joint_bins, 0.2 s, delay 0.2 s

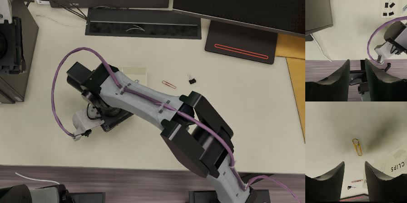R joints 53 124 97 -64 2 -71, 271 65 37, 2 -3 -100, 83 55 0, 37. L joints 10 85 111 -87 5 10, 276 270 311, 48 -1 -88, -2 -100 -1, 27. Camera 2 11 818, 35 -3 -93, -2 -100 3

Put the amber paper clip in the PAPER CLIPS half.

128 132 127 131 128 121 110 128 128 128 128 128 128 76
